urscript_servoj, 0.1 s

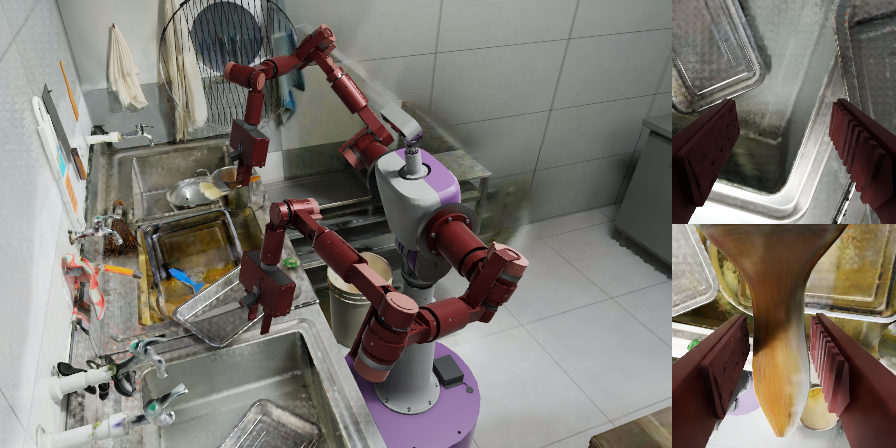R joints 66 64 -26 -84 128 86 38, 496 -251 238, 26 6 -96, 21 -98 0, 32. L joints -36 68 4 -97 -98 92 -93, 560 196 89, 25 7 -97, 32 -95 1, 50. Base. Camera 676 1073 970, -28 -78 -56, -94 34 0
servoj([1.1584, 1.1204, -0.4619, -1.4737, 2.2315, 1.4932, 0.6575]) # right
rq_move(166) # right
servoj([-0.6245, 1.1854, 0.0731, -1.6904, -1.7079, 1.6128, -1.6191]) # left
rq_move(117) # left
set_base([0.000, 0.000, 0.0000])

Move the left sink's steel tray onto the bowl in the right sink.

rq_move(255) # right
servoj([-0.6164, 1.0668, 0.0760, -1.7290, -1.7076, 1.6308, -1.6200]) # left
set_base([0.000, 0.000, -0.0004])
